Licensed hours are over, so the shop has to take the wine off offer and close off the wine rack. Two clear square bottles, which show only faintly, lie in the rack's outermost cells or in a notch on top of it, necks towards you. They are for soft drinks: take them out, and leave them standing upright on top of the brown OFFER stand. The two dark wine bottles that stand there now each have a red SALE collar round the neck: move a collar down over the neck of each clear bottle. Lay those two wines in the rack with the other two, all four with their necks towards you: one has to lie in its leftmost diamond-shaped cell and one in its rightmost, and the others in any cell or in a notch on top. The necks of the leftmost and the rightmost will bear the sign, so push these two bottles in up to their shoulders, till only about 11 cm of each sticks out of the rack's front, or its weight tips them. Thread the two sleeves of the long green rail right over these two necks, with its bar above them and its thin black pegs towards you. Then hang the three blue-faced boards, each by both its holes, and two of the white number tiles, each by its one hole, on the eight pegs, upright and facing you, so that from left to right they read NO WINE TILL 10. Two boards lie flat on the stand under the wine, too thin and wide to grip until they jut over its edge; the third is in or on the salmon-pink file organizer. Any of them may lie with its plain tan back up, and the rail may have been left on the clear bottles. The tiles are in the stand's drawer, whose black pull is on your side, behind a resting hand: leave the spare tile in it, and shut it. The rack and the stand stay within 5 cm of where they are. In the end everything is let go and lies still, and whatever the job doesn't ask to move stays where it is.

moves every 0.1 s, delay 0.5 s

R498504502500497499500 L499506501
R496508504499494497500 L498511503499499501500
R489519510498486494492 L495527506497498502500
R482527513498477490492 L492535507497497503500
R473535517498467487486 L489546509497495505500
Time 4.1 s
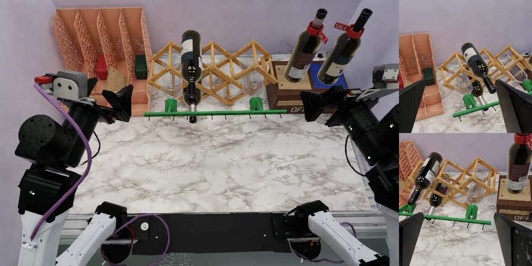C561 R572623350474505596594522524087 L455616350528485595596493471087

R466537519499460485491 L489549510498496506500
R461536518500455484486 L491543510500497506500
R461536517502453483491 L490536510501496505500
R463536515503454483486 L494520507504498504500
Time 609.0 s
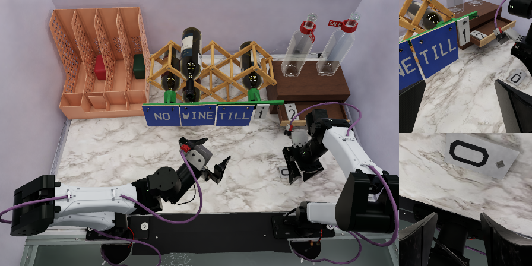C561 R585720329483598493598517508053 L517674338567491574574500433086

R505494526508573482500
R508493527509566483500
R510493526510559485500
R511493523510547487500
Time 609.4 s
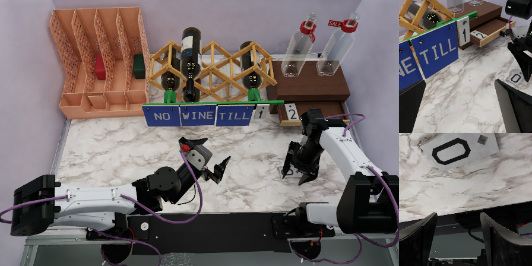C561 R581720331494600493584502446053 L517674338567491574574500433086

R512493520509538488500
R512493516508526490500
R512493514507518491500
R511492511506511492500
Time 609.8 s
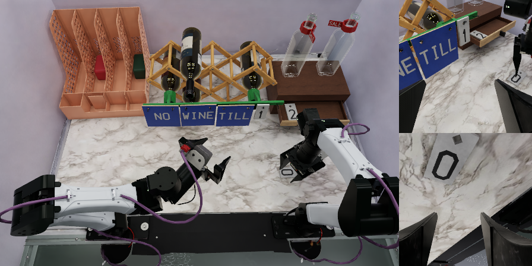C561 R580720335503600495538494408053 L517674338567491574574500433086

R510492510506507493500
R510492509506505493500
R510492509505504493500
R510492509505503493500
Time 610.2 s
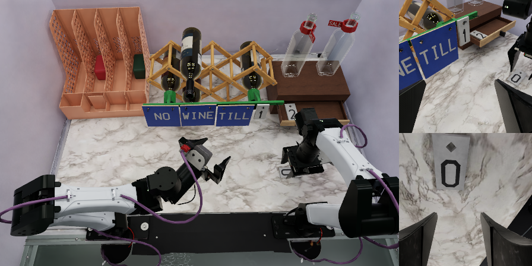C561 R580720338507600496511495401053 L517674338567491574574500433086

R510492509505503493500
R510492508505503494500
R511492508505503494500
R510492508505503494500
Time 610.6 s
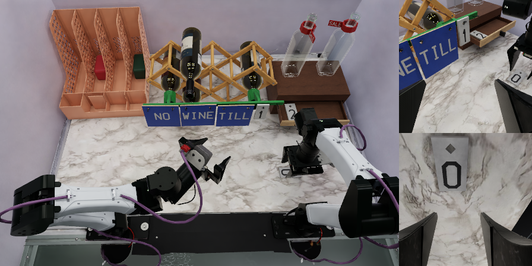C561 R580720338508600496507496400053 L517674338567491574574500433086

R510492508505503494500
R510492508505503494500
R510492508505503494500
R510492508505502494500
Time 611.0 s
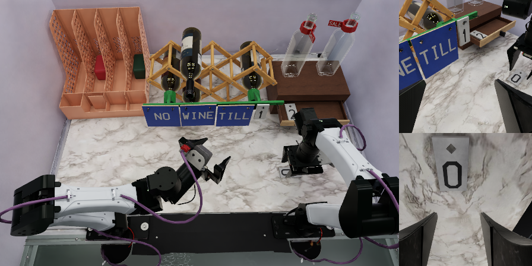C561 R580720339508600496507496400053 L517674338567491574574500433086

R510493507504502494500
R508496504503501495500
R506498502501501497500
R505499501501501497500
R504499501
R504499501
R504499501
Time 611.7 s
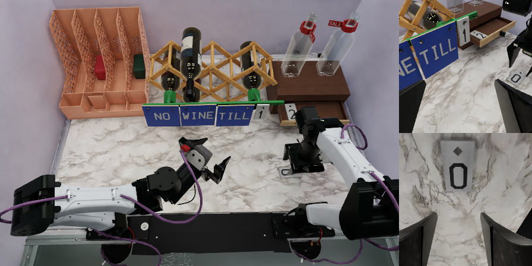C561 R581719340511599500505499400053 L517674338567491574574500433086

R504499501
R504499501
R504498501
R503498500
R501499500
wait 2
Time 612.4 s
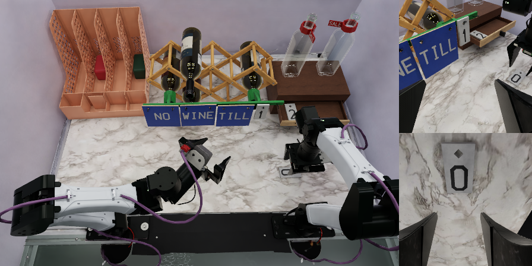C561 R582719341512599500505499400053 L517674338567491574574500433086

hold
R502507495498500500500
R504514490496500500500
R506524491496500500500
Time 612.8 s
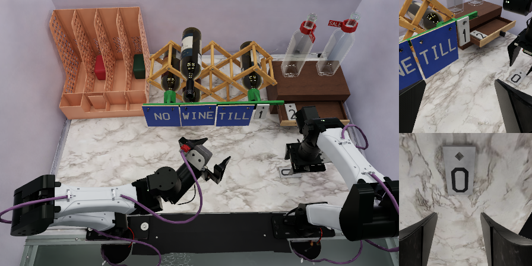C561 R582718341514599501504500400053 L517674338567491574574500433086

R507532491496499500500
R506534494497499501500
R505533498
R503531500
R502530500
R502523505501498501500
R503517510503499500500
R502511509
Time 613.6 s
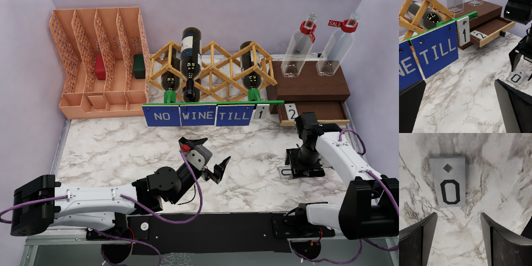C561 R584726338514599497503497400053 L517674338567491574574500433086

R502508504
R502508499
R502508496
R503508496
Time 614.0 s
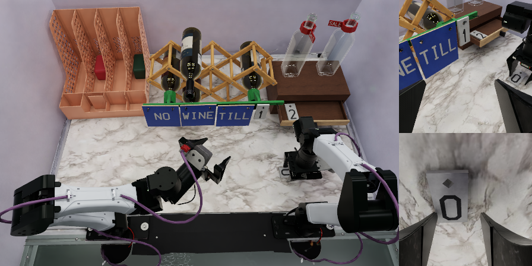C561 R584731340514599499503498400053 L517674338567491574574500433086

R503508495
R503508495497499500460
R503508495497499500460
R503507495498499500460
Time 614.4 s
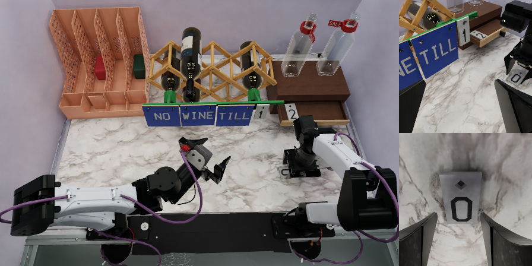C561 R584731342514599502503501400053 L517674338567491574574500433086

R502507495498499500484
R502507495498498500492
R502507495
R502507495
R502507495
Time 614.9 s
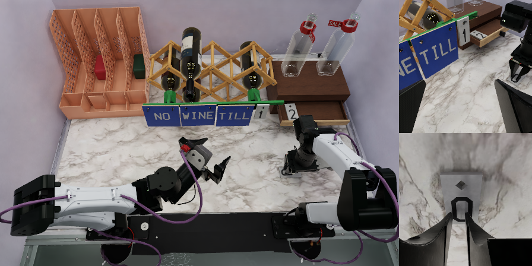C561 R584731342514599502503501400009 L517674338567491574574500433086

R502502495
R502496495
R502483495
R502470496
R502463498
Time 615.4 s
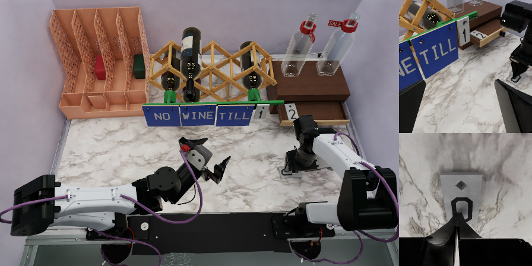C561 R584731342514599502504501400000 L517674338567491574574500433086

R501462500
R501475495
R501485492496500500500
R501491493497500500500
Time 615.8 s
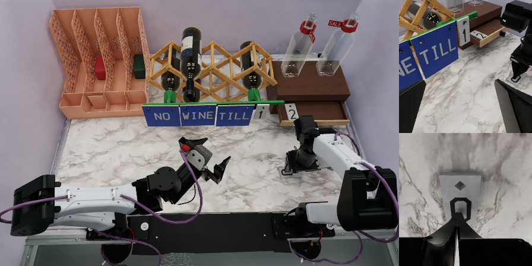C561 R584728342514599501505501400000 L517674338567491574574500433086

R501493496
R501493500
R501493501
R501493502
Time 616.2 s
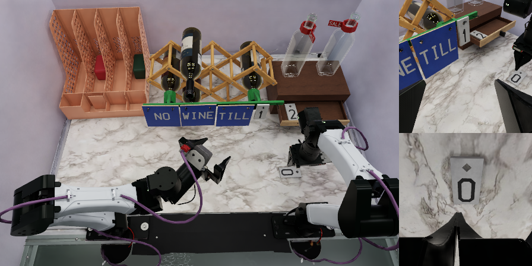C561 R584721342514599502505501400000 L517674338567491574574500433086

R501493502
R501493502
R501494502
R501494502
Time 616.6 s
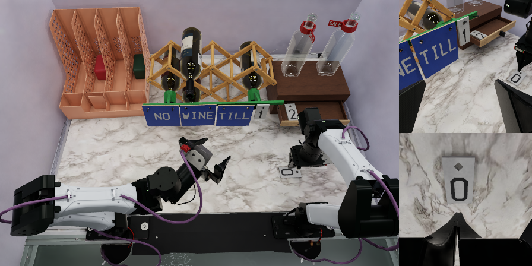C561 R585721341514599500504499400000 L517674338567491574574500433086

R501494502
R501494502
R501494502
R500494502
R500495501
R500498500
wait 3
R499499500500500500516
R497499500500500500516
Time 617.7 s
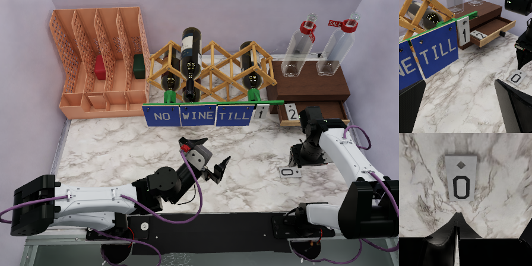C561 R585719341514599501504500400000 L517674338567491574574500433086

R496498500500500500531
R495497500500500500519
R495497500500500500529
R493497500500501500518
R494498500500501500517
R495498500500501500506
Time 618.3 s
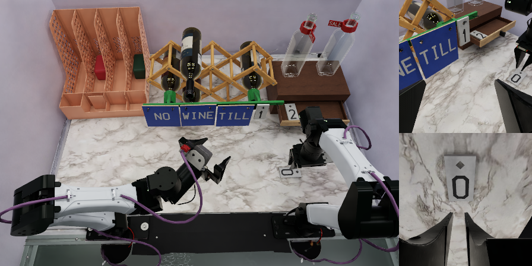C561 R585719341514599501505500400020 L517674338567491574574500433086

R496499500
R497500500
R497500501
R497500501
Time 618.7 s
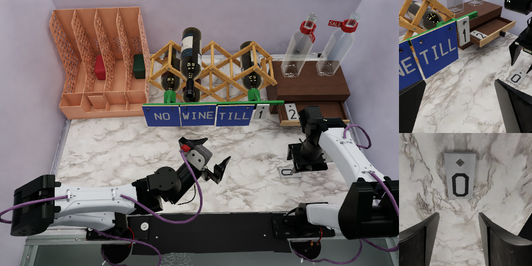C561 R584718341514599500506500400052 L517674338567491574574500433086

R497500501
R497500501
R497500501
R497500501
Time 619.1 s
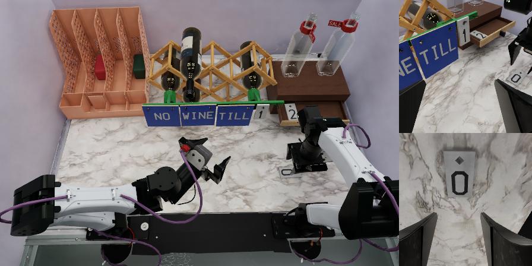C561 R584718341514599500506499400053 L517674338567491574574500433086

R497500501
hold
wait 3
R502508497499501500500
R503516494498502501500
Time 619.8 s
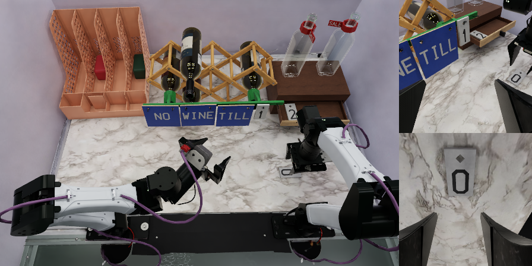C561 R583718341514599501505500400053 L517674338567491574574500433086

R504527493497501501500
R504537490495499501500
R504538493496499501500
R502535497498499502500
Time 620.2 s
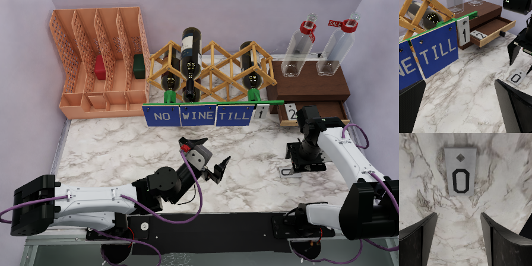C561 R583718341514599501504500400053 L517674338567491574574500433086

R502531500
R502529500
R503521504502498501500
R503513508504498500500
R502507506503498500500
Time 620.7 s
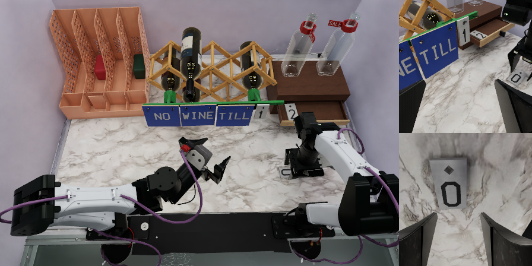C561 R584728338514599496503496400053 L517674338567491574574500433086

R502506501
R502506498
R502506497
R502506496
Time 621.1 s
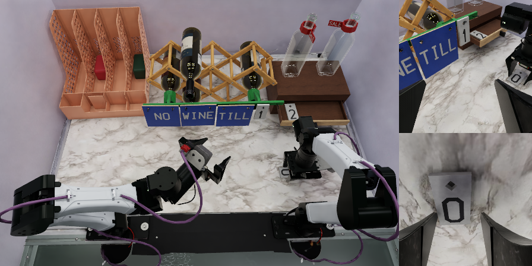C561 R584732340514599499503498400053 L517674338567491574574500433086

R502506496
R502506496499498500460
R502506496499498500460
R502506496499498500460
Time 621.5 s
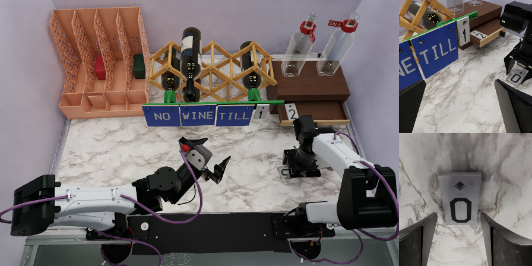C561 R584732341514599500503500400053 L517674338567491574574500433086

R502507496499498500462
R502507497499499500489
R502507498
R502507498
R502507497
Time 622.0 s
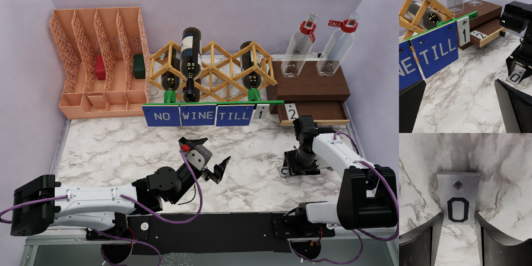C561 R584732341514599500504500400011 L517674338567491574574500433086

R502501498
R502495498
R502483498
R502470499
R502464500
R502465497
R503478492
R503487490496499500500
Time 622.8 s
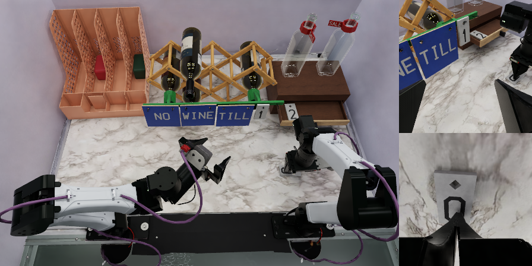C561 R584731341514599500504499400000 L517674338567491574574500433086

R503494491497499500500
R502495494
R502496497
R502496498
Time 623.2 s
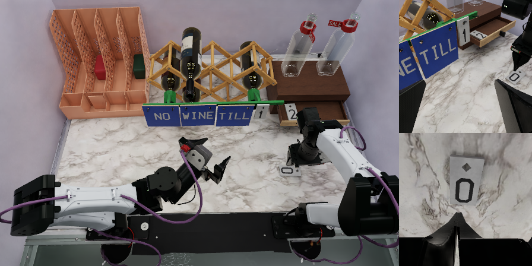C561 R584721343514599502504502400000 L517674338567491574574500433086

R502496499
R502496499
R502496499
R502496499
